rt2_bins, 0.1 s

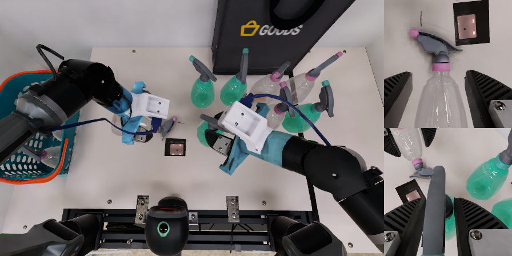R 264 -79 169, 43 58 -69, 84 -53 8, 31. L 300 105 85, -2 -20 -98, -99 11 -1, 60. Camera 140 -26 583, 28 1 -96, 1 -100 -1

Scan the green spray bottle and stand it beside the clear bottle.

0 133 119 126 130 131 115 254 128 128 128 128 128 128 92
